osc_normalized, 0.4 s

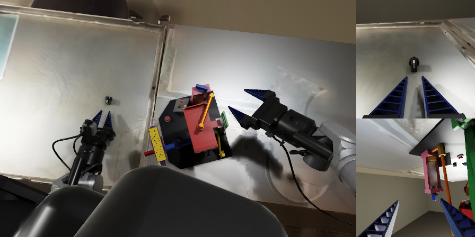R 461 -90 154, 32 79 -52, -92 39 3, 79. L 294 354 -6, 94 21 -26, 21 -98 -2, 29. Camera 140 -1 973, 23 9 -97, 35 -94 0

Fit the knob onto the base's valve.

[0.000, 0.000, 0.000, 0.000, 0.000, 0.000, -0.52, 0.069, 0.013, -0.003, 0.001, -0.002, -0.001, 0.43]
